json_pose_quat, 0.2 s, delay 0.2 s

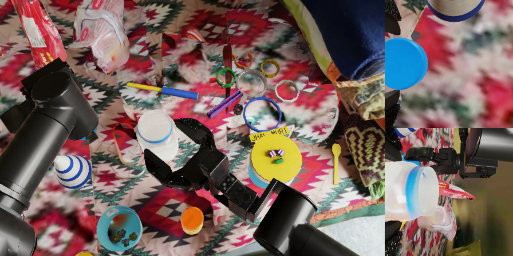R 437 24 120, 81 57 -14, 57 -82 0, 82. L 546 212 6, -1 0 -100, 91 42 0, 82. Camera 158 6 865, 34 -8 -94, -23 -97 0
{"right": {"position": [0.437, 0.024, 0.120], "rotation": [0.197, -0.721, -0.227, -0.624], "gripper": 0.082}, "left": {"position": [0.546, 0.212, 0.006], "rotation": [0.003, -0.540, -0.842, 0.000], "gripper": 0.082}}

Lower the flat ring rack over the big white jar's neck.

{"right": {"position": [0.419, 0.009, 0.126], "rotation": [0.197, -0.721, -0.225, -0.626]}, "left": {"position": [0.545, 0.213, 0.009], "rotation": [0.004, -0.539, -0.843, -0.002]}}
